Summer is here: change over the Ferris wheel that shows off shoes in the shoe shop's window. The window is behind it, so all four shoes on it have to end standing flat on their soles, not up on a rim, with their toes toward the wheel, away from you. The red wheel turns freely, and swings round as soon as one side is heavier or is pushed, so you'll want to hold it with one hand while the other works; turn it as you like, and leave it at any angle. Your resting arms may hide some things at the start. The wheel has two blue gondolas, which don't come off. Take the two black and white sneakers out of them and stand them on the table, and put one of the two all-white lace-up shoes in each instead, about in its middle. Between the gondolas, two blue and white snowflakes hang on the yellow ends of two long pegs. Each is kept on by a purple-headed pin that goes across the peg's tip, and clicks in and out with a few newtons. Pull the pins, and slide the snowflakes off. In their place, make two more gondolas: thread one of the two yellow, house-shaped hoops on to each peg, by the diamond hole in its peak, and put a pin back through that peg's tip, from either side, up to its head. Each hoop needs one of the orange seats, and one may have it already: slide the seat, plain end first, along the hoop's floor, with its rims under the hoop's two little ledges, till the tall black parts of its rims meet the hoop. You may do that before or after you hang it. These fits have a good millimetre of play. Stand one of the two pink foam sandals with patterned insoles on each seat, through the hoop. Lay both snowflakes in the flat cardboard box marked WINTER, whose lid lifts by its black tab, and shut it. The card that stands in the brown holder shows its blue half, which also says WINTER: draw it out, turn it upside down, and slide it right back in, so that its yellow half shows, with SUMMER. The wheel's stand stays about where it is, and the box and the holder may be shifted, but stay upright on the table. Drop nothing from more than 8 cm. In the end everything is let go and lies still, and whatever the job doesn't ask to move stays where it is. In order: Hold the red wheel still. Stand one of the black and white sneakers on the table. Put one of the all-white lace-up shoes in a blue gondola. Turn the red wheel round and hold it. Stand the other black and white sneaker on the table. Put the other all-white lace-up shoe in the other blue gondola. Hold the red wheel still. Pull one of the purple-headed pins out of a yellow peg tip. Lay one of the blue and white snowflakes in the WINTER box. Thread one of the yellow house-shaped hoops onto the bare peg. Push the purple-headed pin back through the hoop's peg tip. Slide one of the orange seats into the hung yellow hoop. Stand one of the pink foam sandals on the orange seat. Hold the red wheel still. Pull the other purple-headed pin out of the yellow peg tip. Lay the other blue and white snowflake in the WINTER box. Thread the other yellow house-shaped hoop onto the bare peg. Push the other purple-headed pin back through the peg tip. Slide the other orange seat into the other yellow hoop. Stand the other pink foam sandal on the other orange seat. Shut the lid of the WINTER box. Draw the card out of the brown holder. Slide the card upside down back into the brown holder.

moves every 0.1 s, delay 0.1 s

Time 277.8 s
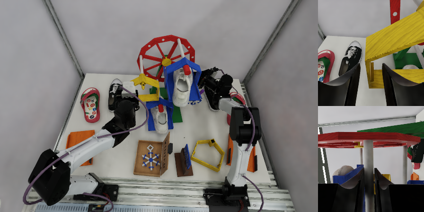C556 R543670420423487563482598498014 L467665384490501599599501510035

R498503498 L499500485
R498503498 L501502472
R498503498 L502500461
R498503498 L500505461497497496500
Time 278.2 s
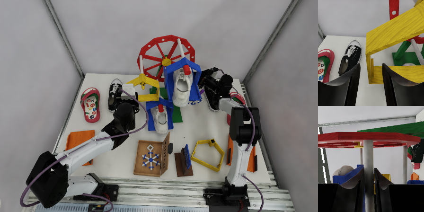C556 R543670420423487563482598498014 L468665378492500600600500508035

R498503498 L494511466494495495500
R498503498 L488524478487492492500
R498503498 L486538486482492489500
R498503498 L485546492478492487500
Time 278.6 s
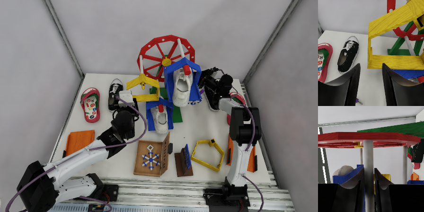C556 R543670420423487563482598498014 L467666370489506599599493511035

R498503498 L484544496478491484500
R498503498 L484539498478491481500
R498503498 L487540498478492480500
R498503498 L490544497477493480500
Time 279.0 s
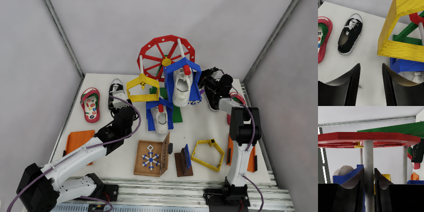C556 R543670420423487563482598498014 L462677371484526595595480522035

R498503498 L491545496476493480500
R498503498 L491543496477493480500
R498503498 L492539496477493480500
R498503498 L493537495477492481500
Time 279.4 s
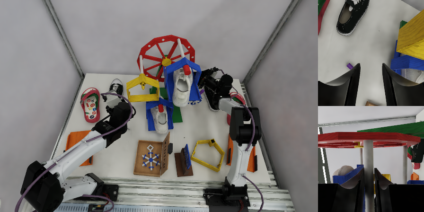C556 R543670420423487563482598498014 L458689371483548586588469535035

R498503498 L495534495477492481500
R498503498 L496532495477491482500
R498503498 L495531494477490483500
R498503498 L495530494476489484500
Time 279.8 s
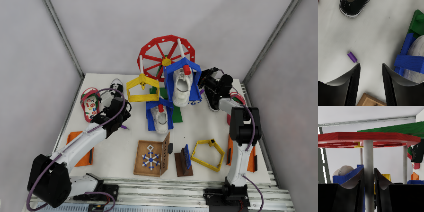C556 R543670420423487563482598498014 L455699372486567573579463549035

R498503498 L496529494476489485500
R498503498 L496527493475489486500
R498503498 L496526492475488487500
R498503498 L495524491474487489500
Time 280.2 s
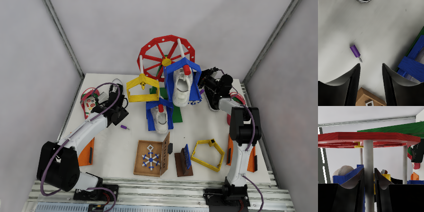C556 R543670420423487563482598498014 L453707373489582555568465565035

R498503498 L495523490474487490500
R498503498 L495522489473486490500
R498503498 L494521487472486491500
R498503498 L496514486478489494500
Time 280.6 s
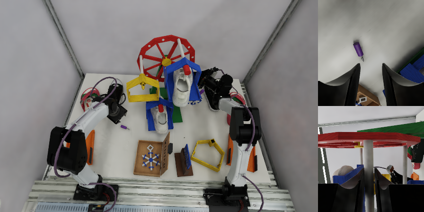C556 R543670420423487563482598498014 L451714375492593535556475579035

R498503498 L497513485479490494500
R498503498 L497511483480491495500
R498503498 L496510487480491495500
R498503498 L496509487484493497500
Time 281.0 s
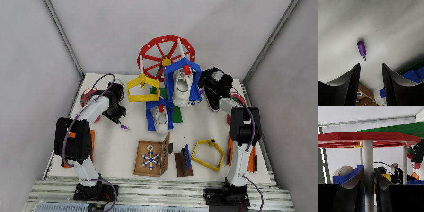C556 R543670420423487563482598498014 L450718375496598521548484586035

R498503498 L497508485484493497500
R498503498 L497507484485493497500
R498503498 L496507488484493497500
R498503498 L495509488483492497500
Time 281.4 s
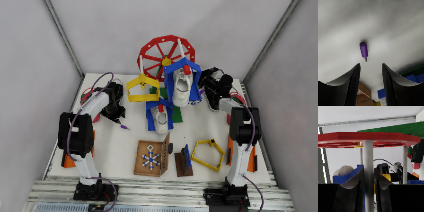C556 R543670420423487563482598498014 L450720375499599512543489590035

R498503498 L497506487484494498500
R498503498 L498503485487495499500
R498503498 L499499484490497500500
R498503498 L499498485492497500500
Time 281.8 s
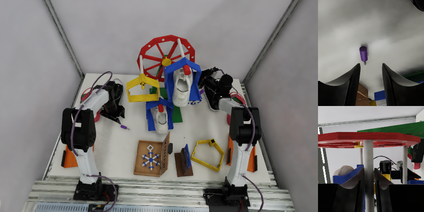C556 R543670420423487563482598498014 L449722375500600505540495592035

R498503498 L498498486493498501500
R498503498 L498498487493498501500
R498503498 L498498488494498501500
R498503498 L498499491495499501500
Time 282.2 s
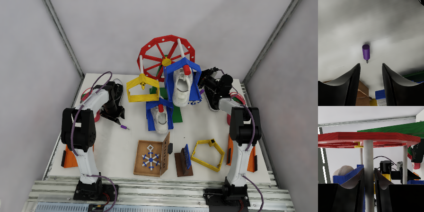C556 R543670420423487563482598498014 L449722374500600502538498592035

R498503498 L498500493496499501500
R498503498 L499501495
R498503498 L499501498
R498503498
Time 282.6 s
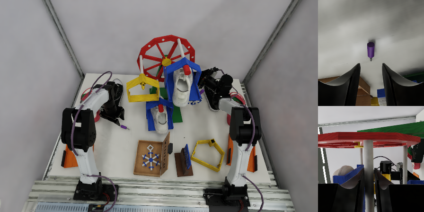C556 R543670420423487563482598498014 L449722372500600499537501593035

R498503498
R498503498
R498503498
R498503498
R498503498 L507508498
R498503498 L512513496
R498503498 L516517494
R498503498 L515521493
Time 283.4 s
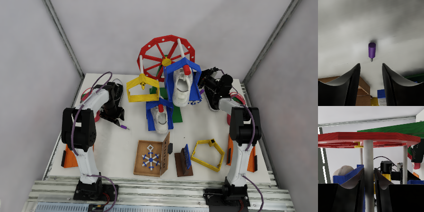C556 R543670420423487563481598498014 L450723371499600498536502593035

R498503498 L513520495501500499500
R498503498 L509519497
R498503498 L506516497
R498503498 L505515498
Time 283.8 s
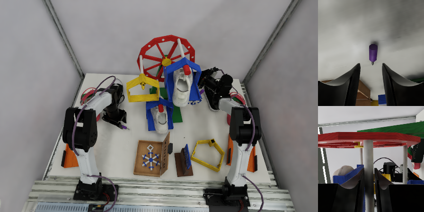C556 R543670420423487563481598498014 L452727370499600498536502593035

R498503498 L505515498
R498503498 L505516497
R498503498 L505517496
R498503498 L505515496
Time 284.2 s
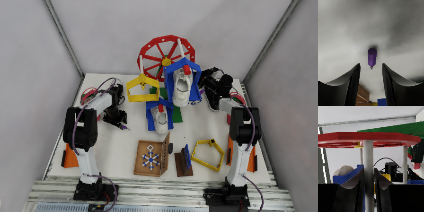C556 R543670420423487563481598498014 L452730370500600499536501593035

R498503498 L505512496
R498503498 L505509497
R498503498 L504507496
R498503498 L504507495
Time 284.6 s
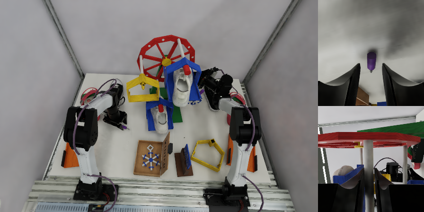C556 R543670420423487563481598498014 L452731370500600499536501593035

R498503498 L504507495
R498503498 L504507495
R498503498 L504505496
R498503498 L504503498
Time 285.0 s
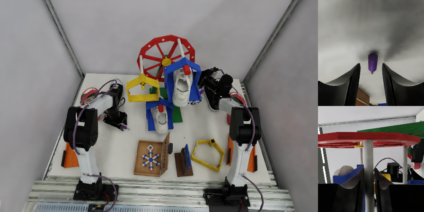C556 R543670420423487563481598498014 L452733369500600498536502593035

R498503498 L502501499
R498503498
R498503498
R498503498
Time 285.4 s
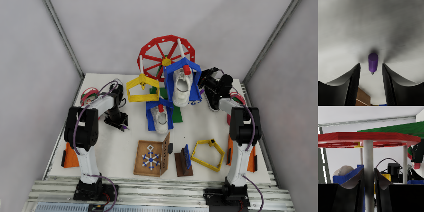C556 R543670420423487563481598498014 L453733369500600499537501593035

R498503498
R498503498 L500499500500500500465
R498503498 L500499500500500500465
R498503498 L500499500500500500478
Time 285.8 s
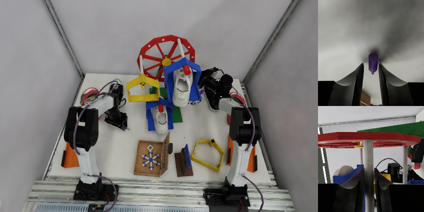C556 R543670420423487563481598498014 L453733369500600499537501593014

R498503498 L500499500500500500487
R498503498 L500499500500500500487
R498503498 L500499501500500500487
R498503498
R498503498
R498503498
R498503498
R498503498
R498503498
R498503498
R498503498
R498503498
R498503498
R498503498
R498503498
R498503498
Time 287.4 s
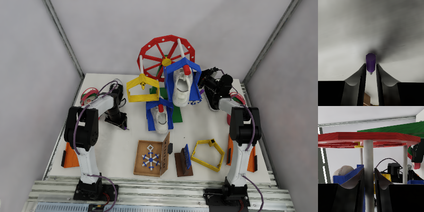C556 R543670420423487563481598498014 L453733369500600499537501593014

R498503498
R498503498
R498503498
R498503498
R498503498 L500486499
R498503498 L500471499
R498503498 L499459495503504502490
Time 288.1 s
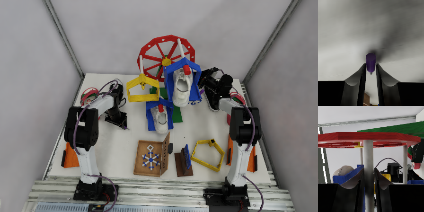C556 R543670420423487563481598498014 L453731371500600500537500593014

R498503498 L499451488506507503490
R498503498 L498448478510512505490
R498503498 L497446474515517507490
R498503498 L494450470517520510490
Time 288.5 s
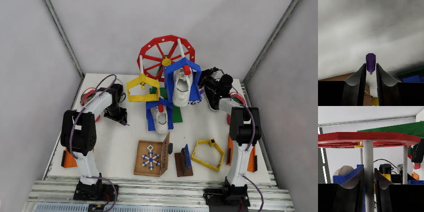C556 R543670420423487563481598497014 L455717370501599511543490590014

R498503498 L491458467516520512490
R498503498 L490462470516520513490
R498503498 L489464472516520514490
R498503498 L489465474517520514490
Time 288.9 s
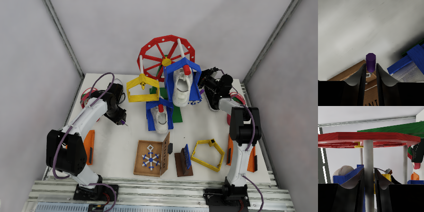C556 R543670420423487563481598497014 L455702362498596529559478578014

R498503498 L488464474517520514490
R498503498 L488465475518520514490
R498503498 L488465476518520514490
R498503498 L489466476518520514490
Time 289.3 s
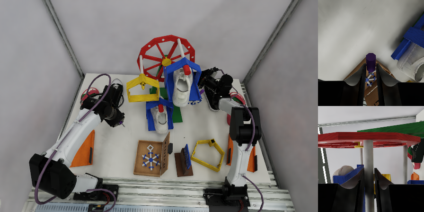C556 R543670420423487563481598497014 L455689355498588548575469559014

R498503498 L489466477518519514490
R498503498 L491467480518518515490
R498503498 L492468482517517516490
R498503498 L497468489517515518490
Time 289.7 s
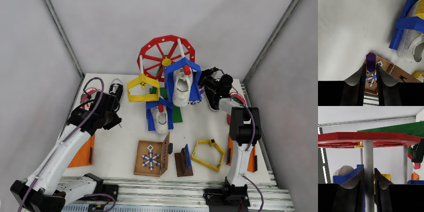C556 R543670420423487563481598497014 L455676349503577564586466537014

R498503498 L500467495518513519490
R498503498 L506461504520510520490
R498503498 L508457511522508520490
R498503498 L512454519523504520490
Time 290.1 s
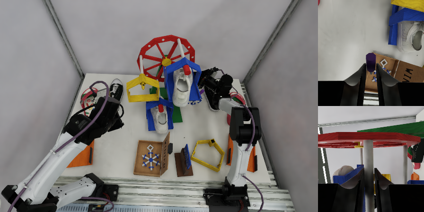C556 R543670420423487563481598497014 L461667346504567574595475517014

R498503498 L516455526524501521490
R498503498 L521455533525499522490
R498503498 L523454536526498522490
R498503498 L523450537527497521490
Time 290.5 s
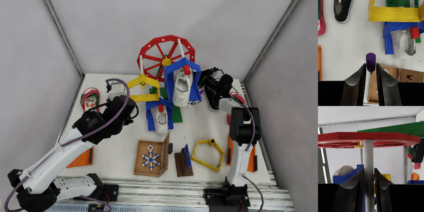C556 R543670420423487563481598497014 L470658353499553585600493506014

R498503498 L523447536528497520490
R498503498 L524445535528497520490
R498503498 L525444533528497520490
R498503498 L526443533527497519490
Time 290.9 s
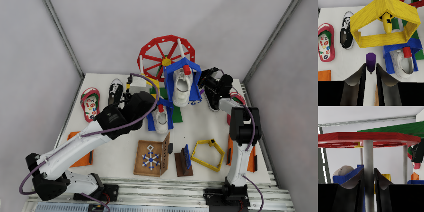C556 R543670420423487563481598497014 L481648362494533594599513502014

R498503499 L527442531527497519490
R498503498 L521448527524497515490
R498503498 L513455522520497511490
R498503498 L506463517516496507490
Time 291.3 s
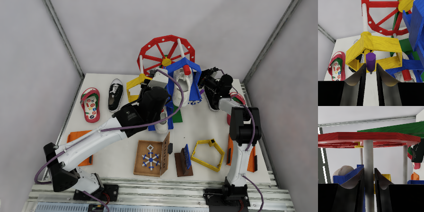C556 R543670420423487563481598497014 L491638371492513599595531503014

R498503498 L501471511512496504490
R498503498 L497483509509496502490
R498503498 L494490508506497500490
R498503498 L492495507504497499490
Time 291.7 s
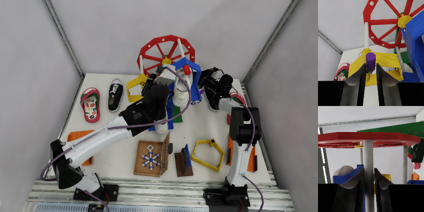C556 R543670420423487563481598497014 L493632374492504600594534506014

R498503498 L491502508503497500490
R498503498 L492506509502498500490
R498503498 L493508509
R498503498 L494506507
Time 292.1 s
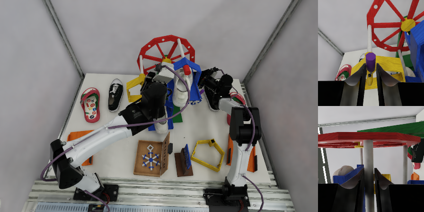C556 R543670420423487563481598497014 L491633376490503599593534509014

R498503498 L496503505
R498503498 L498503503
R498503498 L498502502
R498503498 L498503502
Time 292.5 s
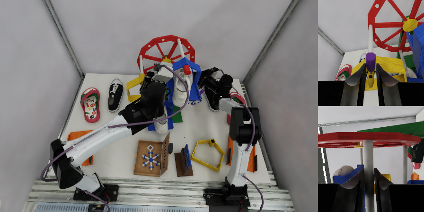C556 R543670420423487563481598497014 L491633377489502599594534509014

R498503498 L498503502
R498503498 L498502502
R498503498 L498498501
R498503498 L498496500
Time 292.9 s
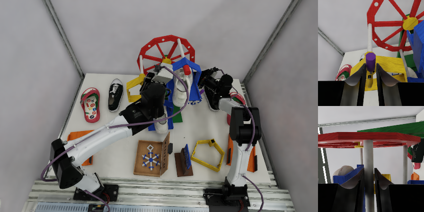C556 R543670420423487563481598497014 L491635378489502599593535509014

R498503498 L498497499
R498503498 L499498499
R498503498 L498499498
R498503498 L498498498
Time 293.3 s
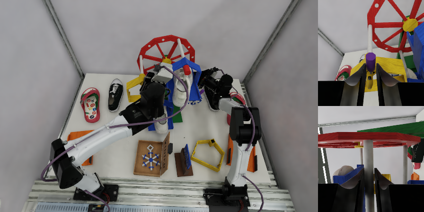C556 R543670420423487563481598497014 L490634378489502599594534509014

R498503498 L498498499
R498503498 L498498499
R498503498 L499498499
R498503498 L499498499
R498503498
R498503498
R498503498
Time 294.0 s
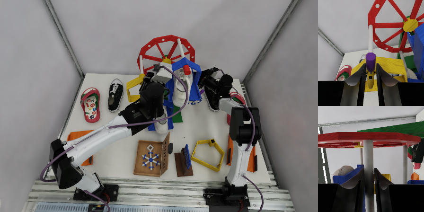C556 R543670420423487563481598497014 L490634378489501599594534510014

R498503498
R498503498 L499502499
R498503498 L498503498
R498503498 L498505497
R498503498 L497506497500499499490
R498503498 L499505498
R498503498 L500503499
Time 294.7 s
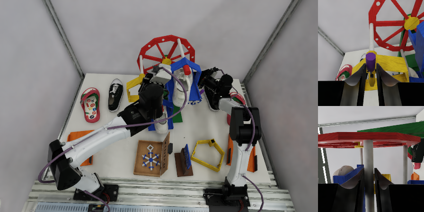C556 R543670420423487563481598497014 L489635377489502599593535509014

R498503498
R498503498
R498503498
R498503498
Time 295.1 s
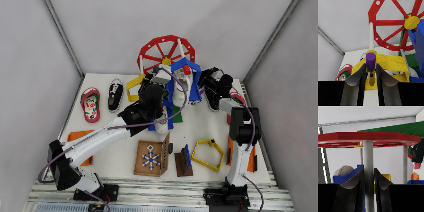C556 R543670420423487563481598497014 L489635377489502599593534509014

R498503498
R498503498
R498503498
R498503498
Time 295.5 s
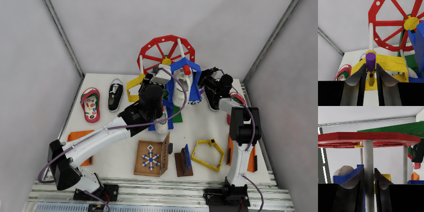C556 R543670420423487563481598497014 L489635377489501599594533510014

R498503498
R498503498 L499503500
R498503498 L499504500
R498503498 L498506499
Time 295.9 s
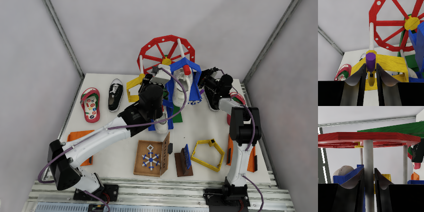C556 R543670420423487563481598497014 L489636377489501599594533510014

R498503498 L498504499
R498503498 L497504499
R498503498 L497505499
R498503498 L497507499
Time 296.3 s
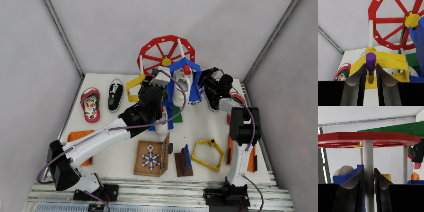C556 R543670420423487563481598497014 L489638377489501599594533510014

R498503498 L498508499
R498503498 L498508500
R498503498 L498511500498501502490
R498503498 L497514500497501503490
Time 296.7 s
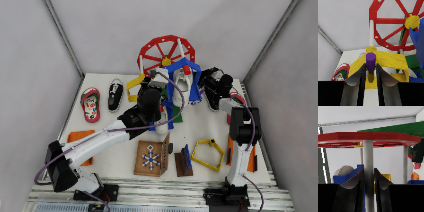C556 R543670420423487563481598497014 L488638376489499599595530511014

R498504498 L497515500497501504490
R498504498 L496518500497500505490
R498505498 L496520500496500506490
R498505498 L496520501495500507490
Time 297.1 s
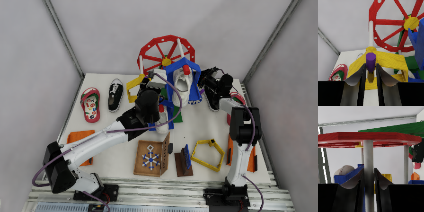C556 R543669420423487562481598498014 L488639376490498599596526510014

R497505498 L496522501495499508490
R497506498 L496524501495499508490
R497506498 L495525501494499508490
R497507498 L495524500494499508490
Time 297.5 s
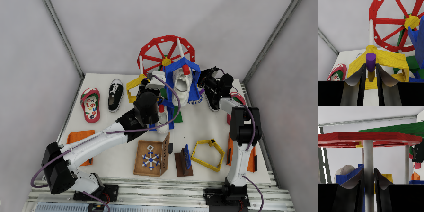C556 R543669420423486562481598498014 L487641376490498599596526510014

R497507498 L496522500495500508490
R497507498 L495524500495499508490
R497507498 L495523500494499509490
R497508498 L496523501493498510490
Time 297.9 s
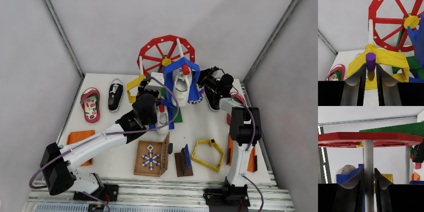C556 R543668420423486562481598498014 L487641376491496600597524510014

R497508498 L496523501493498510490
R497508498 L496523501493498511490
R497508499 L496523501493498511490
R497508498 L496522501493498511490
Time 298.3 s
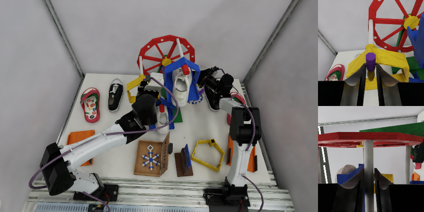C556 R543668420423486562481598499014 L487641376491496600597523510014

R497508498 L497522501493498510490
R497509498 L497521501493498510490
R496509499 L497521501493498510490
R496509498 L497521501493498510490
R496509498 L496523500493498510490
R496509498 L495525500493498510490
R496510498 L495525500494498509490
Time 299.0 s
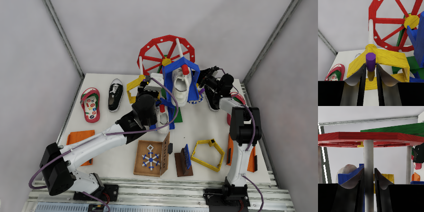C556 R543667420423485562480598500014 L486642376491497600597524510014

R496512498497499498490 L495526500494499509490
R495514498497499498490 L495526500494499509490
R495516498496499498490 L494526500493499509490
R494517498496499498490 L495525500493498509490
